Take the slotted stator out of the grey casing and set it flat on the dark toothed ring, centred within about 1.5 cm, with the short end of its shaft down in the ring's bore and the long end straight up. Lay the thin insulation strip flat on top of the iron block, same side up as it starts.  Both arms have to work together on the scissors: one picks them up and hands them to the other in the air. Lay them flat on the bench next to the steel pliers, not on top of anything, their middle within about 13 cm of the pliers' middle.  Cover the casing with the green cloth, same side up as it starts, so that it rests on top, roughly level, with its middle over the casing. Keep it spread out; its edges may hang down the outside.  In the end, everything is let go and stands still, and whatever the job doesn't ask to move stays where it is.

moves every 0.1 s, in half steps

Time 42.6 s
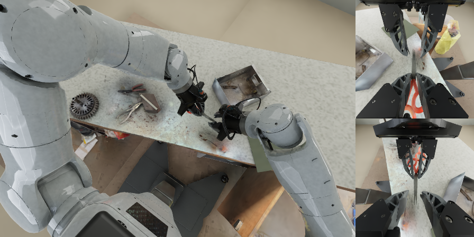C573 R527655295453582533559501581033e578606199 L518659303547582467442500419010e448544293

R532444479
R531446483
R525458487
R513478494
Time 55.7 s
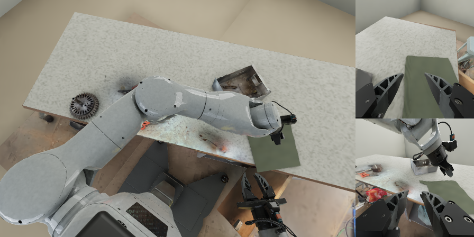C573 R557658246494542591600501507033e556574131 L600670291567574507510500401051e480600293

hold
hold
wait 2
L496536518e501518496
L487598546e502548488
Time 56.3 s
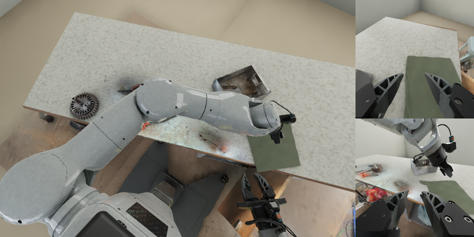C573 R557658246494542591600501507033e556574131 L600674293567574507510500401051e480601292

L477622552499502502500e501558484
L480576529e499536489
L494520506
L502500494
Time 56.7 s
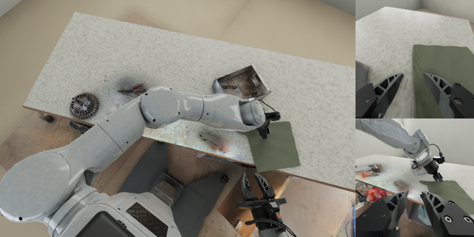C573 R557658246494542591600501507033e556574131 L597687299566575507510500400051e480608290

L501500496
L501500496
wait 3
L499504497
L501506498
L500506500
L499506502
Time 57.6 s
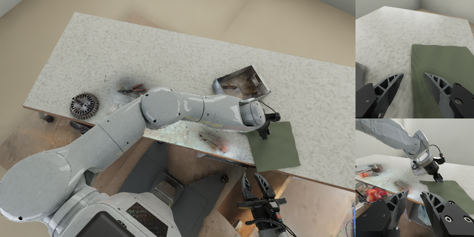C573 R557658246494542591600501507033e556574131 L598687298566574506509500400051e481608290

L499508502
L499508502
L497508501
L499506502
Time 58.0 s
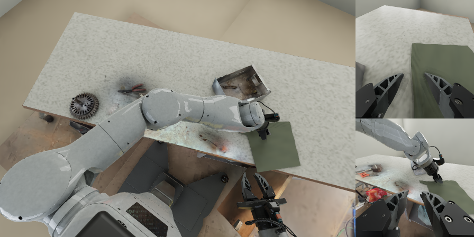C573 R557658246494542591600501507033e556574131 L598689298567574506509500400051e481609290

L499508502
L499508502
L497508501
L497508501
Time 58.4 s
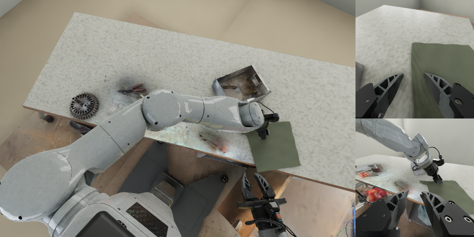C573 R557658246494542591600501507033e556574131 L598690298567574506509500400051e481610289

L497508501
L497508501
L500500500
hold
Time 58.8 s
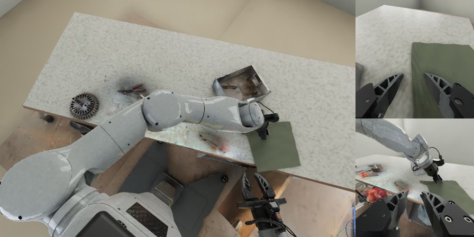C573 R557658246494542591600501507033e556574131 L598690298567574506509500400051e481610289

hold
hold
L499500502500500500460
L499500502500500500460
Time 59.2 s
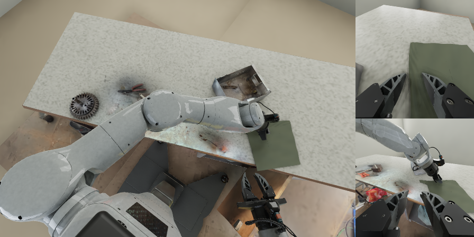C573 R557658246494542591600501507033e556574131 L598689298567574506509500400029e481610289

L499502502500500500462
L496506499500500500480
L496506499500500500492
L498502499500500500492
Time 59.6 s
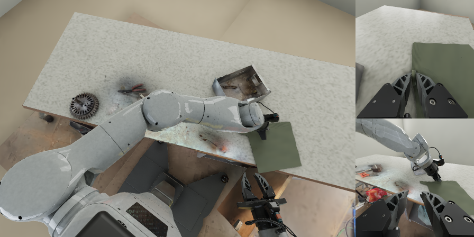C573 R557658246494542591600501507033e556574131 L598690298567574506509500400009e481609289

L500502500500500500492
L492486506500496500492
L485470514500492500492
L475436526500486500492
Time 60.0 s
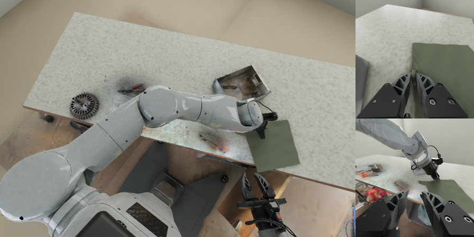C573 R557658246494542591600501507033e556574131 L595687300565575509514500401009e478607293

L469410530501482498492
L466394533499480496492
L464392533499480496492
L464394533501480496492
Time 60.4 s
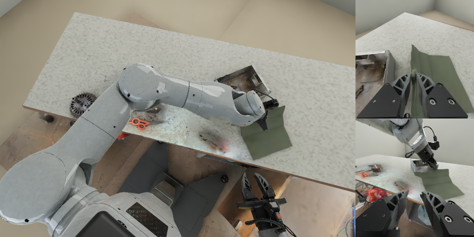C573 R557658246494542591600501507033e556574131 L586669308563575520529500404009e469599302

L467396531501480496492
L476418524501486498492
L484436518501490498492
L493464508501494498492
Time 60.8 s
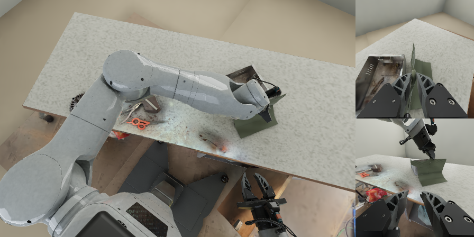C573 R557658246494542591600501507033e556574131 L581656312561575526539500408009e463594306

L501482504
L502492501
L502492501
L502492501
L503492503
